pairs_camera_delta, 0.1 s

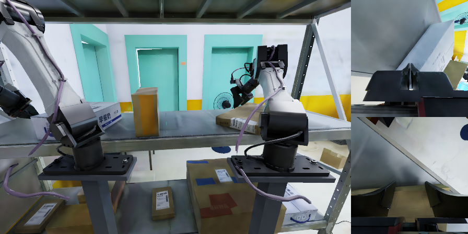R 388 -76 885, -41 58 70, 74 -23 63, 87. L -546 2 580, 10 45 89, 60 -74 31, 2. Camera 241, -1 -95 -30

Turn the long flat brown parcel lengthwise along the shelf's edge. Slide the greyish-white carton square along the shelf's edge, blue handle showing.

R: position x=+30 y=+15 z=-16 rotation rx=-5.5 ry=+8.2 rz=+1.5 grip=+1 | L: position x=+21 y=+7 z=-21 rotation rx=-1.0 ry=-0.6 rz=+2.3 grip=+1
